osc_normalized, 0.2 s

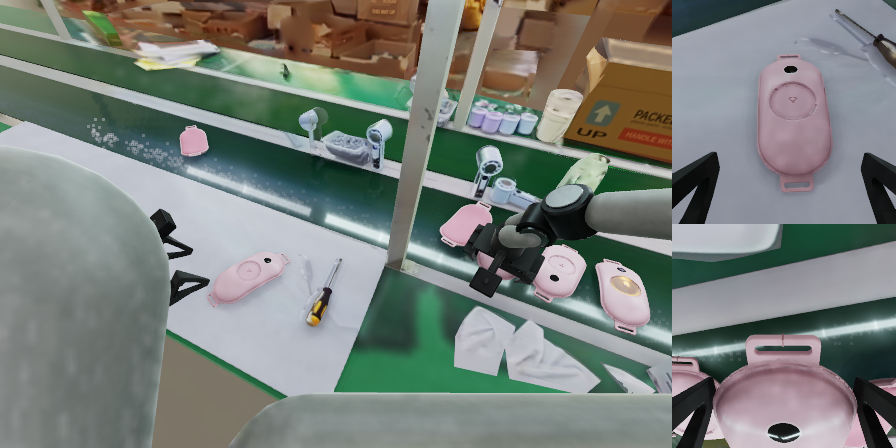R 489 -269 69, 19 -17 -97, 63 78 -1, 86. L 452 338 118, 47 -65 -60, -81 -59 0, 89. Base. Camera 65 61 630, 70 1 -71, 0 -100 0

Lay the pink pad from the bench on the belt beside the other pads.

[0.129, -0.161, 0.025, -0.019, -0.019, -0.061, -0.45, 0.000, 0.000, 0.000, 0.000, 0.000, 0.000, -0.99, 0.000, 0.000, 0.000]
